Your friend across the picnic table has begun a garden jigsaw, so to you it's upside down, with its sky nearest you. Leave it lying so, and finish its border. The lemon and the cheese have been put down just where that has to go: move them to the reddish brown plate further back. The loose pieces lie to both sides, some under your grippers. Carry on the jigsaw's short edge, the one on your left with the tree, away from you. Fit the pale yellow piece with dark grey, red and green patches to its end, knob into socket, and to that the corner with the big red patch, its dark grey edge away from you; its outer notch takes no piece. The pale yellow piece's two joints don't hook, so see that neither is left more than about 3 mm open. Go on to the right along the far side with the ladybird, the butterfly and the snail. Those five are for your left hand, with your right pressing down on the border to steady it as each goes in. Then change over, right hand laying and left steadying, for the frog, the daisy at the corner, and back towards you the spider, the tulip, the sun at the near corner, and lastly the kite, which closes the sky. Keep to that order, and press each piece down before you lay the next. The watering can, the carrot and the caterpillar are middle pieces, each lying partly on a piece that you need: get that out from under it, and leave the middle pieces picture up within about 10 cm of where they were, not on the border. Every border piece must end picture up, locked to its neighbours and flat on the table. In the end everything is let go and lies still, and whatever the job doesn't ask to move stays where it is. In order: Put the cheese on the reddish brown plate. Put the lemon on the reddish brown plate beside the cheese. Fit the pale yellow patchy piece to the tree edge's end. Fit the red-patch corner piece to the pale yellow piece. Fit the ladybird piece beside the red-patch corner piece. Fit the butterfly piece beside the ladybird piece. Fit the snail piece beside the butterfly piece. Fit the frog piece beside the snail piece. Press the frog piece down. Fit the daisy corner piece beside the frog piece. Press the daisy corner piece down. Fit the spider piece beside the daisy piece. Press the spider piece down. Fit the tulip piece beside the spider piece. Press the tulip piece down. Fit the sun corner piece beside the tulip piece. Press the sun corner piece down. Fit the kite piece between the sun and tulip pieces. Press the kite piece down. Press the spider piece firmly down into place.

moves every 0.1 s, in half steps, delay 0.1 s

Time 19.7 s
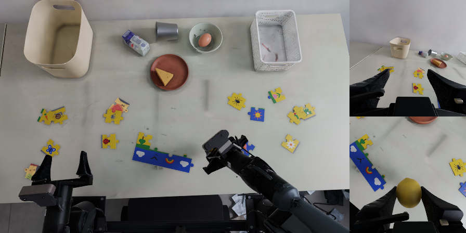C578 R532691264472590535578500562056 L422662258494524597599489508100

R471500582501520501500
R471500582501520501500
R471502582500520500500
R473504578499520499500
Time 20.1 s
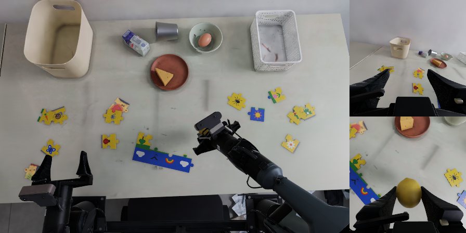C578 R525690280475588539585501552056 L422662258494524597599489508100

R476504578499520499500
R476504578499522499500
R477504576499520499500
R477504576501520499500
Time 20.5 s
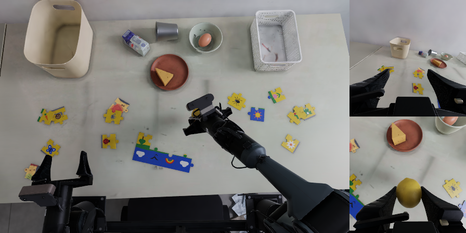C578 R520689293479588542591501542056 L422662258494524597599489508100

R478506578501520499500
R477506576499522499500
R477504579499522499500
R477504579499522499500
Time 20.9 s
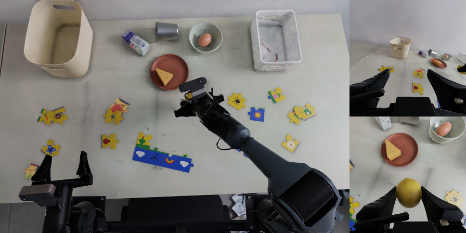C578 R514689306484588545595501532056 L422662258494524597599489508100

R480504576500520497500
R480504576500520497500
R478504578500520497500
R480504576500520497500
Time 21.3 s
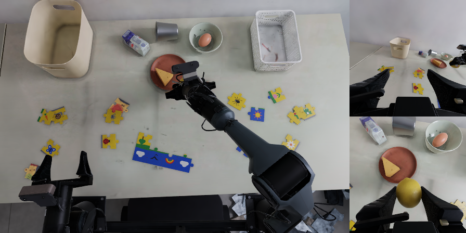C578 R508688320488587548598501521056 L422662258494524597599489508100

R481504578500520497500
R481504578500522497500
R481504578500522497500
R483504573500520497500
